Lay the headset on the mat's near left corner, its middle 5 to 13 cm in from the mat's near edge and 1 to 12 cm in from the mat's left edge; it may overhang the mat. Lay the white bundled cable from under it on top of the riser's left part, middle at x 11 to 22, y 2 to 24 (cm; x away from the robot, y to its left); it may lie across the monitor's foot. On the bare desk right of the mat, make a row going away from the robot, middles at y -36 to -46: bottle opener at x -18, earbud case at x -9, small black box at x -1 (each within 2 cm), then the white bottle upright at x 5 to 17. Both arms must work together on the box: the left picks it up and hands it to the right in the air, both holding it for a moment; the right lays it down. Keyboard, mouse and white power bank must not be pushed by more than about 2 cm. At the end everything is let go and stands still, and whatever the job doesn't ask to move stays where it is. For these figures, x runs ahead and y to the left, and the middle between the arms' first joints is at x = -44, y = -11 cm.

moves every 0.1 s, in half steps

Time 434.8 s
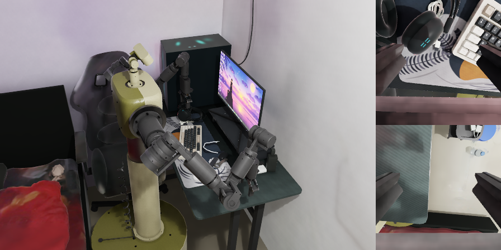C535 R567798538499600502540502408078e539762500 L494798731501600497541497409078e448764734

R497504514501498498489 L499504504499508504500
R495506528501496496489 L501506503498516506500
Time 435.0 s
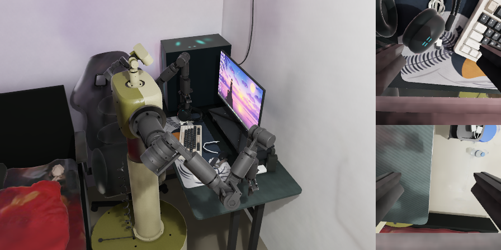C535 R567798539499600502540502409076e539762500 L494799732499600497538497408078e448764734

R490514558503490493491 L503510510497532514500
R484522584506486491500e496504522 L500516517496548522500e508448546
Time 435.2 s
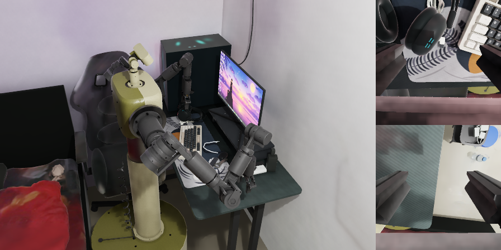C535 R565800547502600504545502411064e538763504 L493801733491599496522498402078e449760737

R482524600506482490500e496504526 L500518522495556524500e512438546
R482526609506480485500 L498522521493560527500
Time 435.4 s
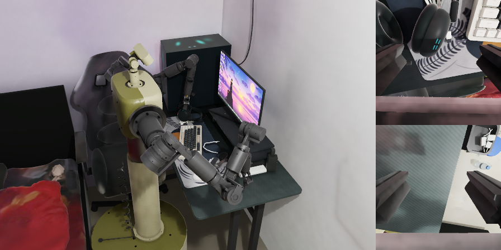C535 R564803558507600506551502414064e537764507 L493803736480598497498497400078e451753742

R481526613506482485500 L501520520494556526500
R479526612507480488500 L501518520495552524500
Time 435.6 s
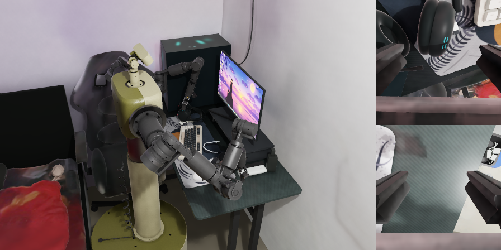C535 R562806570511599509557501418064e535766514 L492805739469595501477494403078e454749742

R478526616507480488500 L502512512496534516500
R478526614507482488500 L504506506499520508500
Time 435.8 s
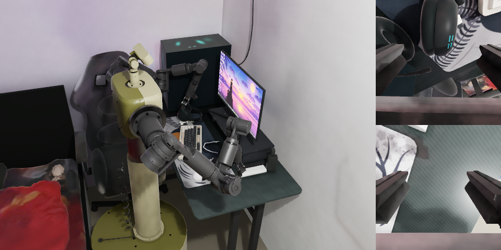C535 R559809582515598512563500422064e533767520 L492807741464593503467491406078e456746742

R478526614508480486500e483502549 L504502501499510504500
R479526612506480485500e483500549 L503500497
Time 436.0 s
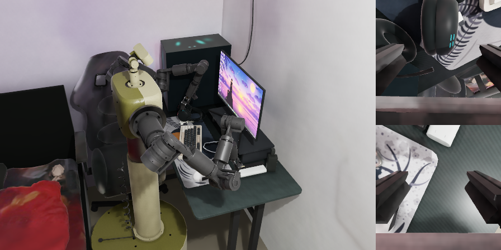C535 R557812595520597515568498427064e531767525 L492807741463593504464490407078e457745742

R480524615507480488500 L504500495
R479524617507480488500 L504500495
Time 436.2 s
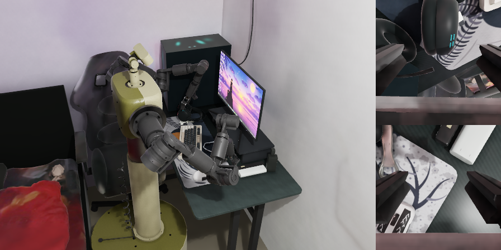C535 R556815607523595519574496432064e528767531 L492807741463593504464490407078e457745742

R480524615507482488500 L504500495
R476522615508482486500 L504500495
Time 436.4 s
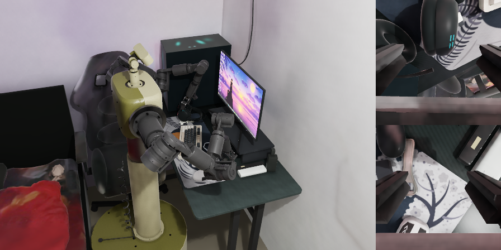C535 R554817616525594522577494436064e526767536 L492807741463593504464490407078e457745741

R477522607507482488500
R480520600506482490500
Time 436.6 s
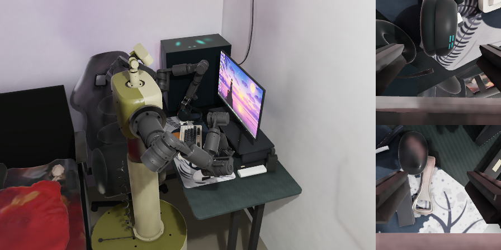C535 R552821630529592527581491443064e522767543 L492807741463593504464490407078e457745741

R486514568505490493500
R490506541504494495500
